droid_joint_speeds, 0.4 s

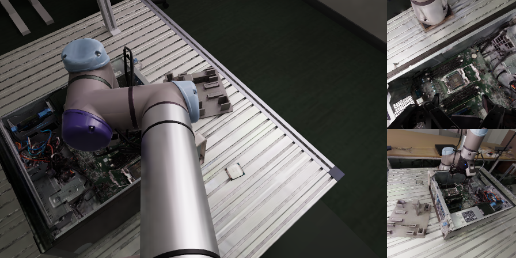R joints 60 -106 126 -106 -92 0, 352 -54 170, -8 2 -100, 49 87 -2, 83. Camera -10 5 824, 38 -31 -87, -62 -79 1

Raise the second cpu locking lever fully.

[-0.13, 0.11, 0.07, -0.26, 0.03, 0.93, 0.00]
